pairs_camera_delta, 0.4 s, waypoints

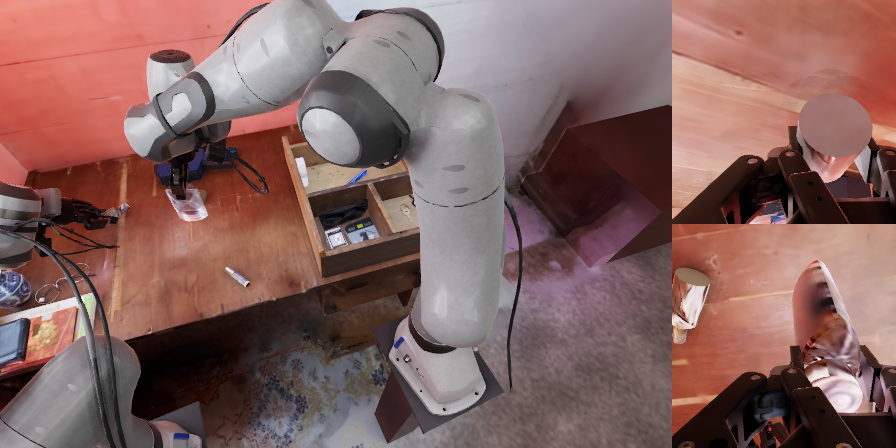R -380 -85 895, -25 63 74, 14 78 -61, 39. L -659 -21 1059, 43 9 90, -75 -52 41, 38. Camera 857, 0 -61 -79

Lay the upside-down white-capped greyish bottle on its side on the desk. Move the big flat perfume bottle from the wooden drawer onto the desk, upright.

R: position x=-100 y=+36 z=-2 rotation rx=-0.1 ry=-5.3 rz=-6.6 grip=-38 | L: position x=+0 y=+0 z=-1 rotation rx=-0.1 ry=-0.1 rz=+0.0 grip=-37
